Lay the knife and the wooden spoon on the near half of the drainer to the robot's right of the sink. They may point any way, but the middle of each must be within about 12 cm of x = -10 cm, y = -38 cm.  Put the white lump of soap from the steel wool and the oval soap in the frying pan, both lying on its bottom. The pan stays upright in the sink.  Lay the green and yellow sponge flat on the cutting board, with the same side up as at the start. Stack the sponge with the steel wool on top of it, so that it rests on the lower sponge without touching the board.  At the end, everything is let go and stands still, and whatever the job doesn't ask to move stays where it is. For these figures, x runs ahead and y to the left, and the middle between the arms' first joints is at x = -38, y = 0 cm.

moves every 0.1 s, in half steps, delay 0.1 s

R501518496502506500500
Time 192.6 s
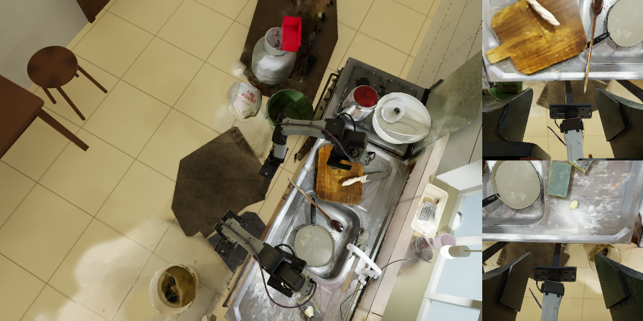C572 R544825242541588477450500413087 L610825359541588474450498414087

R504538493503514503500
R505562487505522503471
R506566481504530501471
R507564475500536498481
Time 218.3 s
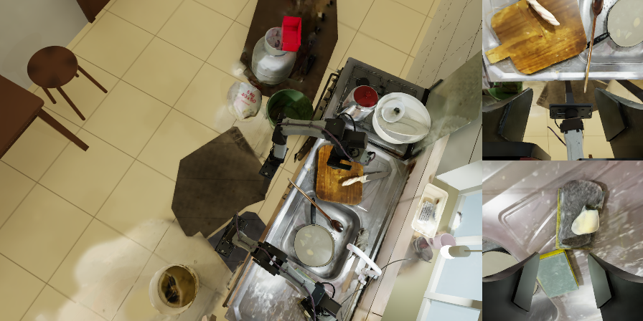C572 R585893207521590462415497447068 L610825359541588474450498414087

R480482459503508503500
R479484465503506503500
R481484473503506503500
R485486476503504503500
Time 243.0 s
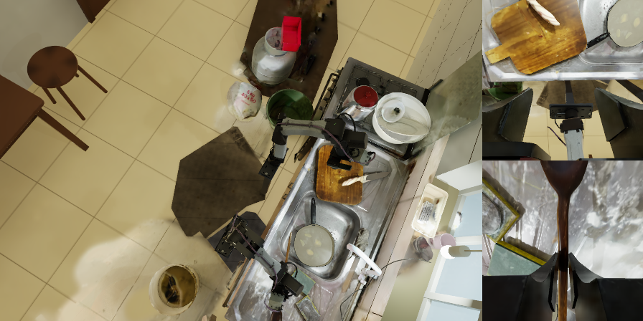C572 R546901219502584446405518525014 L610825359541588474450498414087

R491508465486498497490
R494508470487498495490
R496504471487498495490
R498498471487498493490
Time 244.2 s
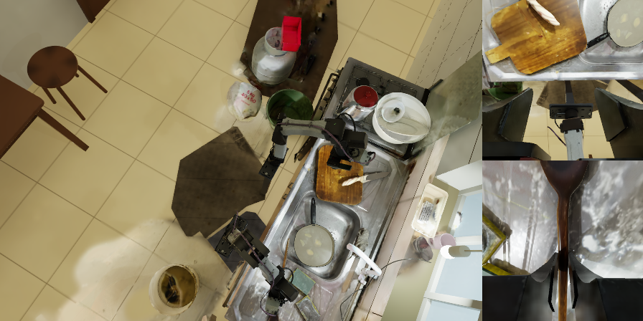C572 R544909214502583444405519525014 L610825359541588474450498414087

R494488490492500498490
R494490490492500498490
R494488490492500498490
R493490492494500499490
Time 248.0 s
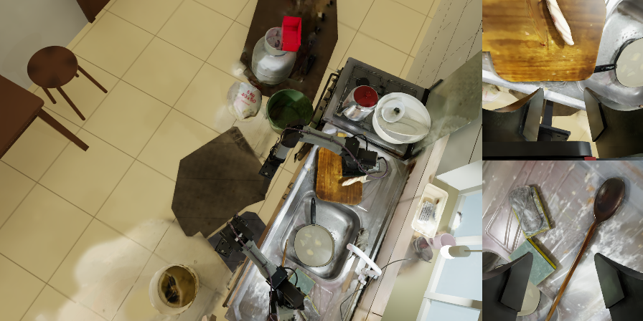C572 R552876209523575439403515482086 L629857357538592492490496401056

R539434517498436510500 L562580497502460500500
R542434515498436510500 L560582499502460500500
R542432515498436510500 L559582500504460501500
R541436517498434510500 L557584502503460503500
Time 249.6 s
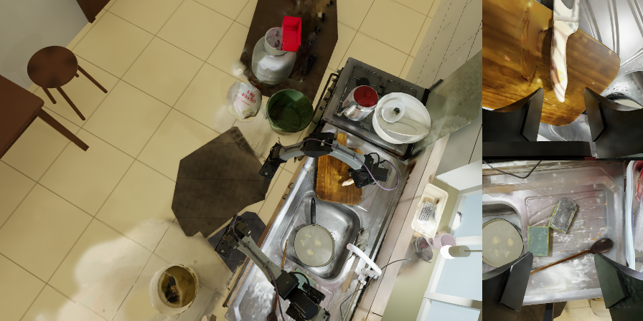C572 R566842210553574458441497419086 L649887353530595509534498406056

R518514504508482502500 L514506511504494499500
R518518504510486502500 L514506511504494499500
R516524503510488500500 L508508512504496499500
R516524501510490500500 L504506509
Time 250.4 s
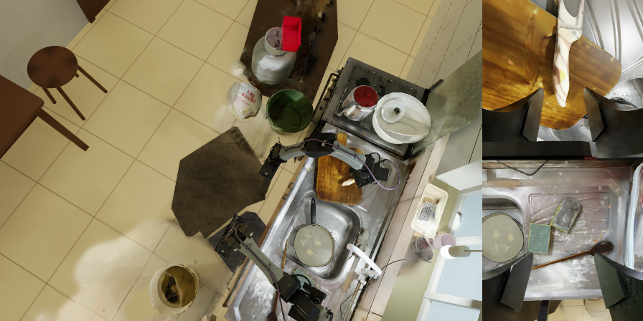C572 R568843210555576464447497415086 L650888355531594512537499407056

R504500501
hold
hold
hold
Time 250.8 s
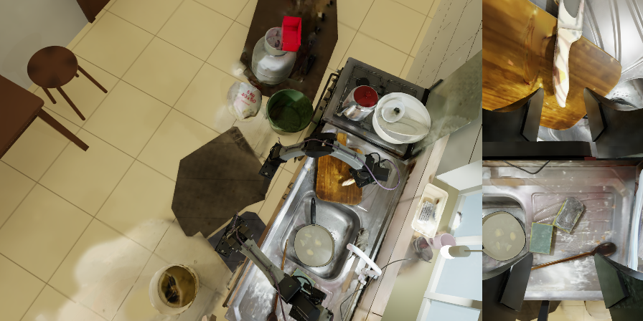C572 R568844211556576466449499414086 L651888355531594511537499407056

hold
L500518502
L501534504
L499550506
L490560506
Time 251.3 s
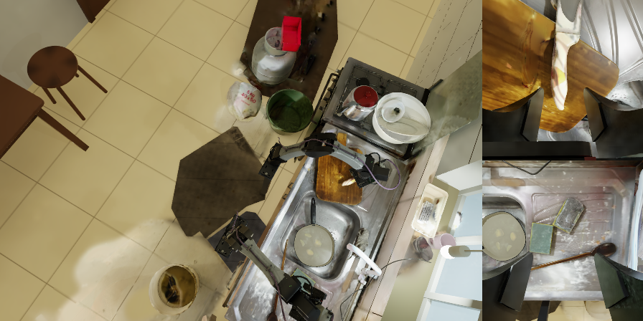C572 R568844211556576466449499414086 L652889355533594511537498407056

L489556504
L492542500
L494534501
L494530501
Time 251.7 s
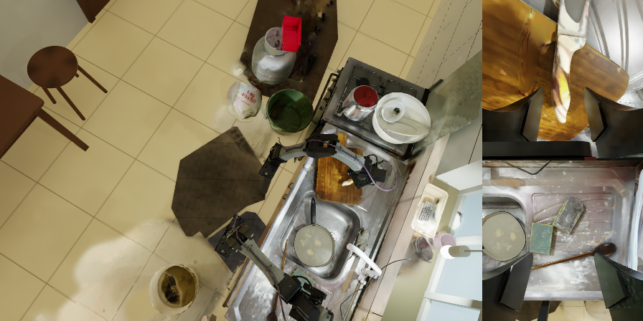C572 R568844211556576466449499414086 L652896355532594511537498407056

L489532502
L487528503
L485530503
L487530503
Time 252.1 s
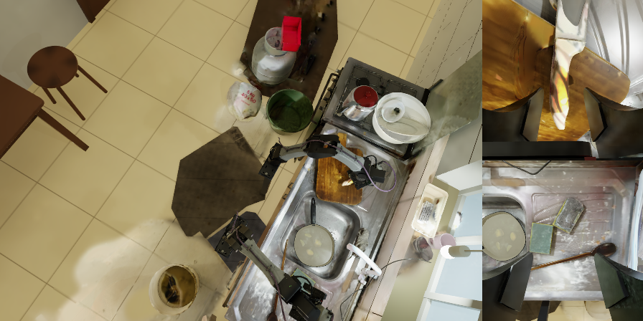C572 R568844211556576466449499414086 L652898355533594511537498407056

L487530503
L485526503501502506500
L485520503501502506500
L485516503
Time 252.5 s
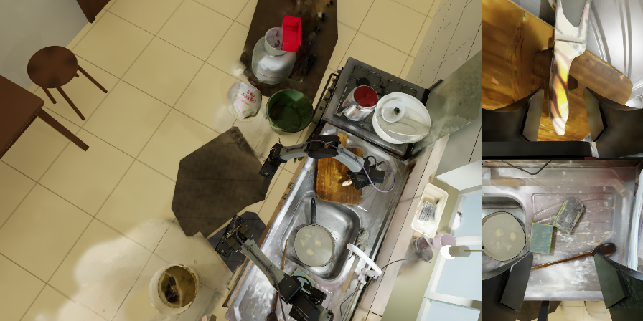C572 R568844211556576466449499414086 L653901355533594511537498407056

L485514503
L483514502
L485514503
L485512503
L490508500
L494504499500502502460
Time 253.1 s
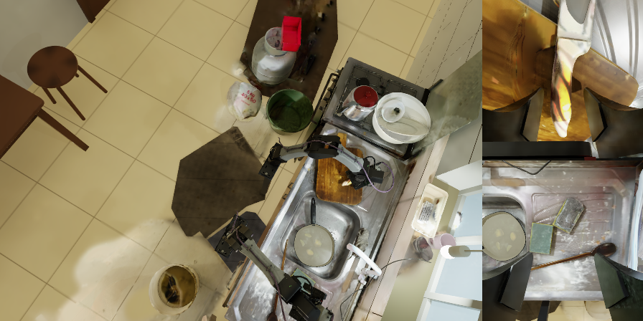C572 R568844211556576466449499414086 L651902356532594512537499407056

L496502499500502500460
L498500498500502500460
L498500498500502500475
L498500498500502500475
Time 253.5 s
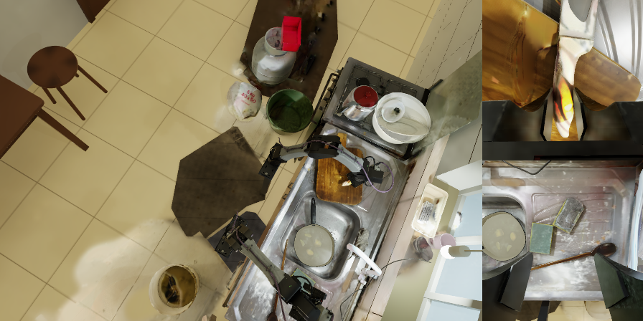C572 R568844211556576466449499414086 L651903356531594512537499407027

L498500498500502500475
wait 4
L498490498
L498480500
L498454500501502494490
L498430498503506486490
L481416482504516482490
L467404464503526478490
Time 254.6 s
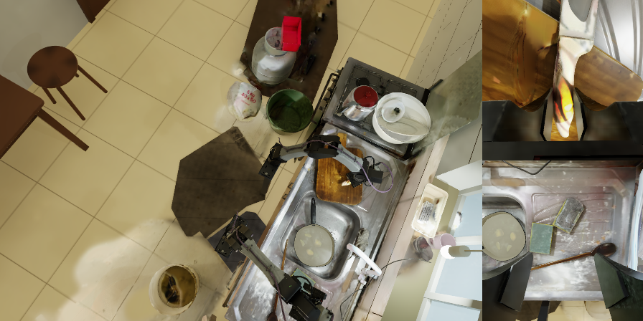C572 R568844211556576466449499414086 L650902356531594512535500406027

L458412446501534478490
L460428438498536479490
L464446439498534481490
L466456438496534483490
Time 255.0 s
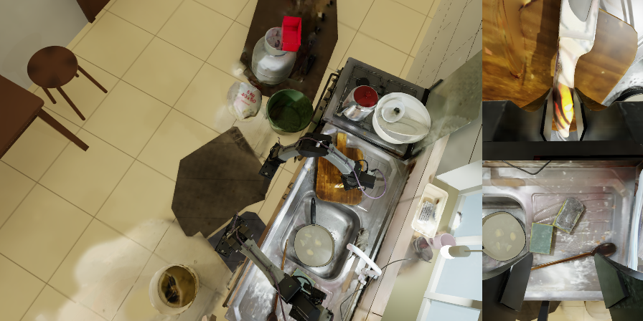C572 R568844211556576466449499414086 L638896349534594507518501402027

L465454433494534482490
L467450427490536479490
L467448423488536479490
L465450423486536481490
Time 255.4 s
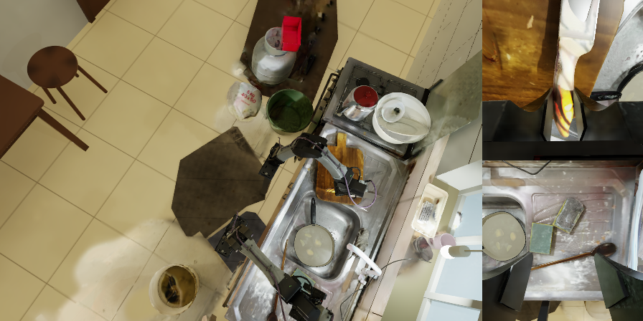C572 R568844211556576466449499414086 L628897340535594502499502400027

L466452421485536483490
L463454423487536483490
L462454420487534483490
L460454420485534484490
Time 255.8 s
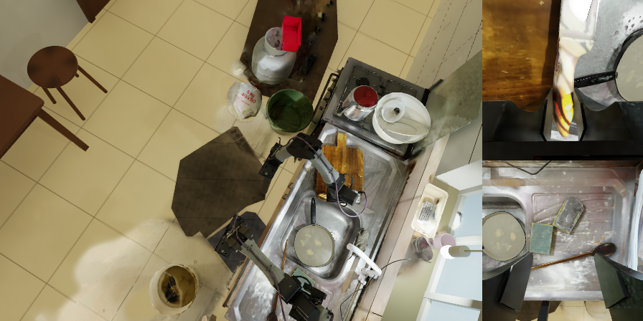C572 R568844211556576466449499414086 L617897331535594493479501402027

L460454420485534486490
L460454420485534486490
L458454419483536486490
L456456419483536486490
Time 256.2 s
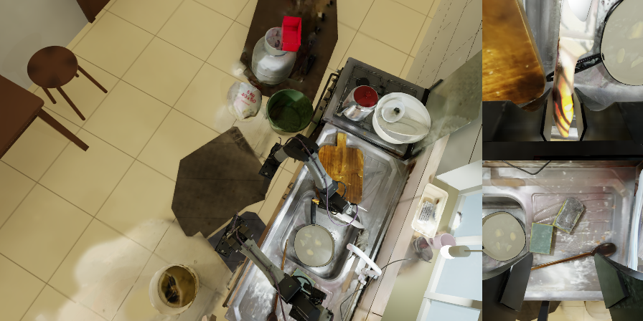C572 R568844211556576466449499414086 L607897321533593486460500408027

L452456418484536488490
L448460417484536490490
L448460417483536492490
L451460416483536492490
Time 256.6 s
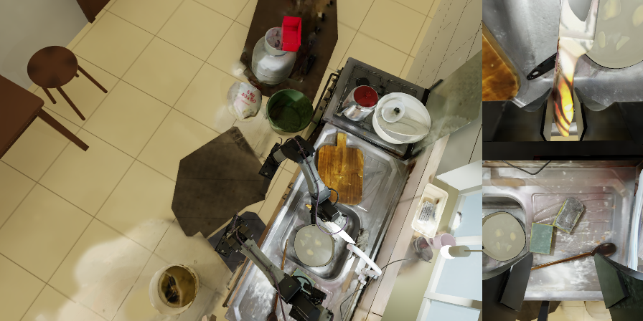C572 R568844211556576466449499414086 L597896312530593478443500418027

L451462414483536492490
L452462408483536492490
L452462402481536492490
L454464398481536492490
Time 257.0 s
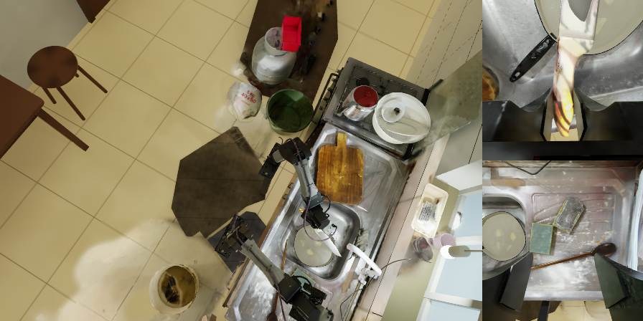C572 R568844211556576466449499414086 L586896304525593472428499431027

L452466400483536494490
L450468399483536494490
L448466399482536496490
L446466400482536496490
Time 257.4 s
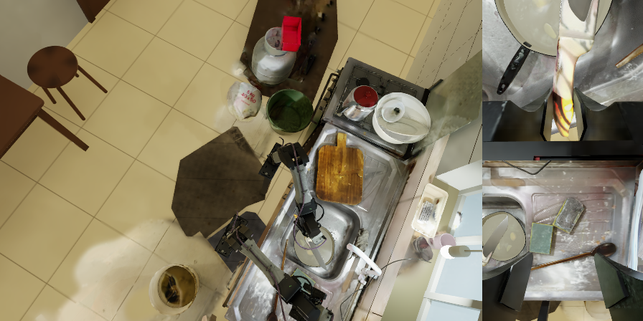C572 R568844211556576466449499414086 L576896294520592467416499446027

L444466400482536498490
L442468400484536499490
L439468401484536499490
L437468405486538499490
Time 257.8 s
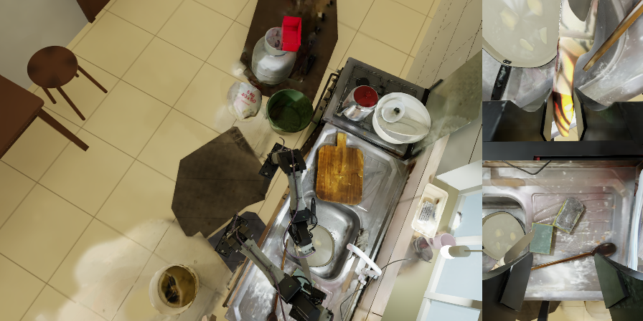C572 R568844211556576466449499414086 L566896284513592462407498463027

L433468410488538499490
L433470412488538499490
L430472417489538502490
L429474421491538502490
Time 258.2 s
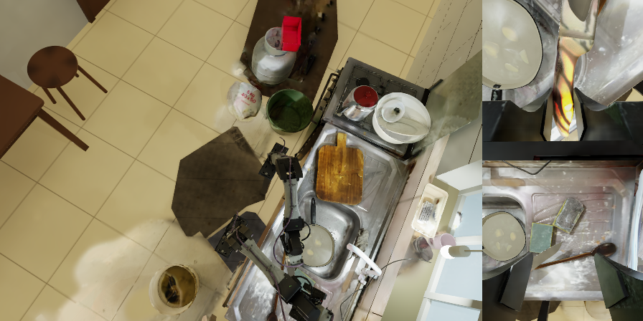C572 R568844211556576466449499414086 L556896272506590458402498482027

L429474423493538503490
L429474423493540503490
L426474425493540503490
L426478427493540503490
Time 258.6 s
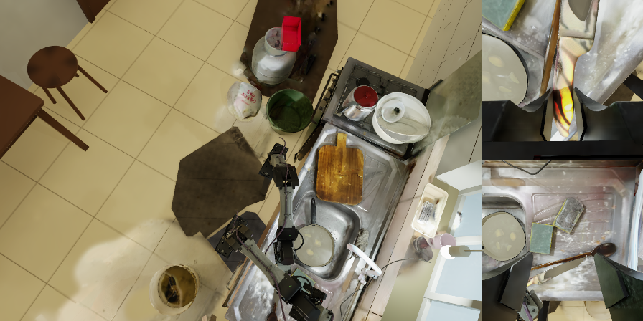C572 R568844211556576466449499414086 L546897262497590457400498501027

L432494434493534503490
L442506445495528503490
L455506460495520503490
L470508467495512503490
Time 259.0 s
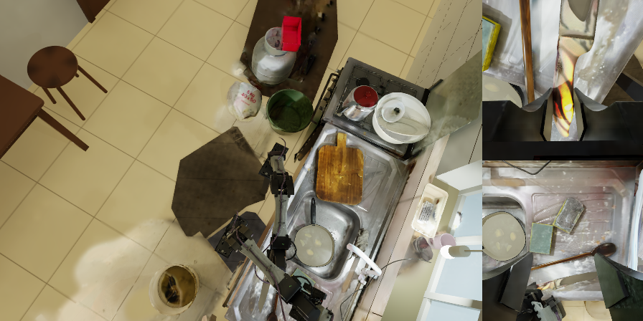C572 R568844211556576466449499414086 L537900254490590458402498518027

L480502471493508503490
L482498468491504504490
L483494466489504504490
L482490461487504505490
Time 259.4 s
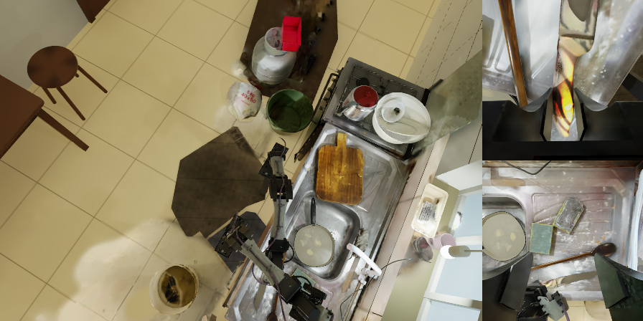C572 R568844211556576466449499414086 L536906254490592461402498521027

L483488464487502505490
L483490466489502506490
L484494468489502504490
L484498470489502504490
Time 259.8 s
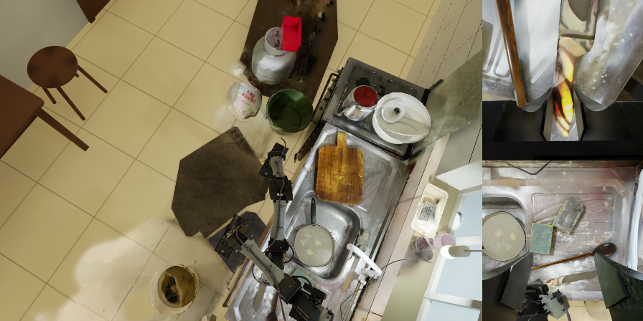C572 R568844211556576466449499414086 L535907253489591460402498521027

L484500472489502504490
L485496474491502504490
L484494478491502504490
L486492481493502505490
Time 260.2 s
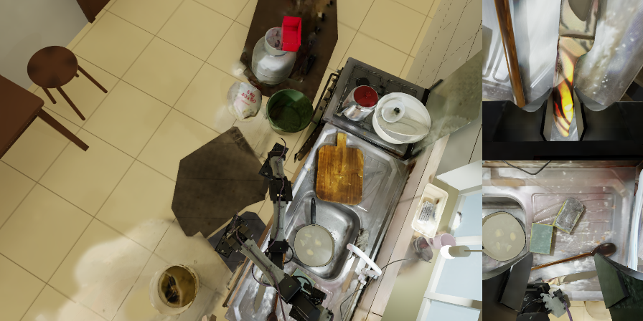C572 R568844211556576466449499414086 L535908252489590459402498521027

L486492481493502505490
L486492481493502505490
L486492481493502505490
L485492483493502503490
L489490483493502503490
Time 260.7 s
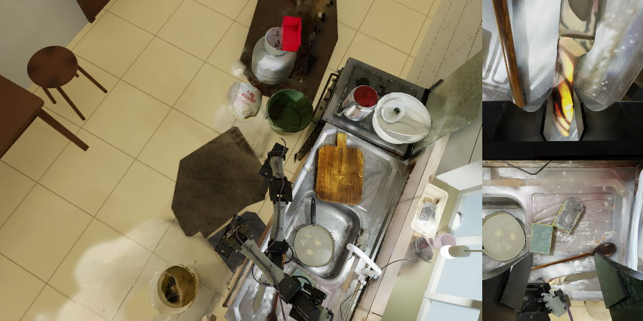C572 R568844211556576466449499414086 L535909251488590458402498522027

L491488486
L495490487
L498490489
L502490490
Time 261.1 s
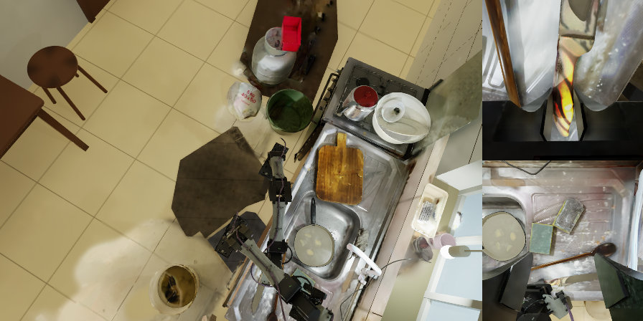C572 R568844211556576466449499414086 L533909251487590457403497523027

L502490492
L503492495
L503494497
L502496498
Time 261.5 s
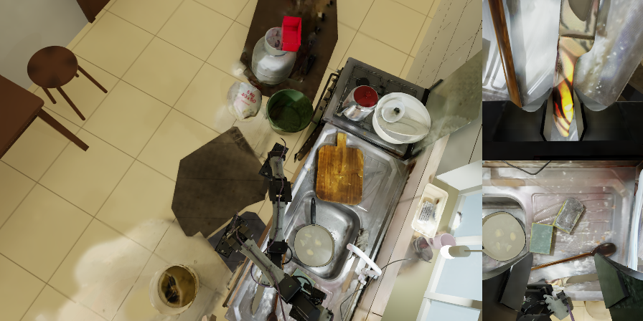C572 R568844211556576466449499414086 L533908250487589456403497523027

L502496500
L502496500
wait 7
L502498500500500500518
L502498500500500500518
L500498500500500500516
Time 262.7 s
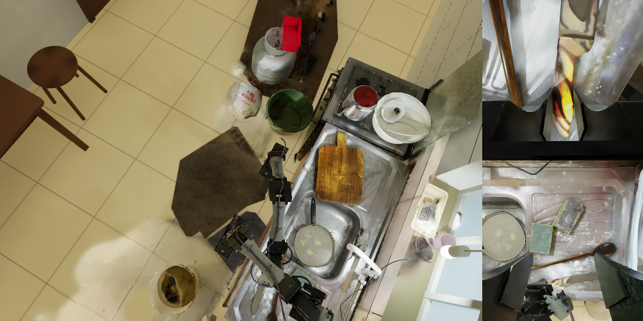C572 R568844211556576466449499414086 L533908249487589456403497523035

L501500504
L501500504
L501500504
L499500506
L501480506
L501460506
L510434521502494498500
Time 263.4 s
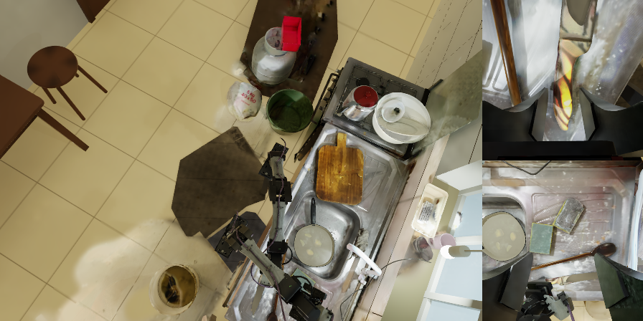C572 R568844211556576466449499414086 L533907249487588455403497523044

L519416537500490498500
L524408548500486498500
L535418565501480496500
L545440577503476495500
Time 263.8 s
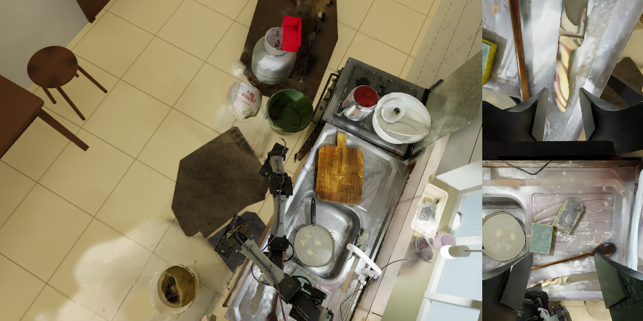C572 R568844211556576466449499414086 L533895251487586452402497521044

L557460588506472493500
L549478566506476493500
L549470560501474494500
L548464562499474494500
